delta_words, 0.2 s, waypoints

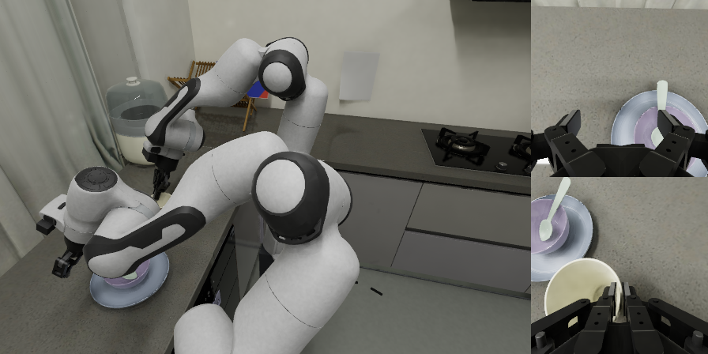R -394 673 833, -37 86 -35, -52 12 85, 7. L -480 613 494, -49 86 12, 23 0 97, 85. Camera 816, 0 58 81, 100 0 0

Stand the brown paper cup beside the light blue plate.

R down 6 away 4 tipaway 1 tipleft 1 open 22 L right 0 open 1
